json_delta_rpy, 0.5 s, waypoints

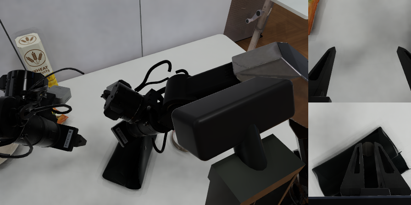R 323 6 78, 61 19 -77, 28 -96 -1, 18. L 353 145 84, 35 -31 -88, -67 -74 0, 85. Camera -25 105 565, 60 -31 -74, -46 -89 0

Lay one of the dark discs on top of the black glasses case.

{"right": {"position": {"x": -11.2, "y": 6.1, "z": -7.0}, "rotation": {"roll": -0.5, "pitch": 1.0, "yaw": 0.0}, "grip": 0.14}, "left": {"rotation": {"roll": -0.1, "pitch": 0.0, "yaw": -0.1}}}
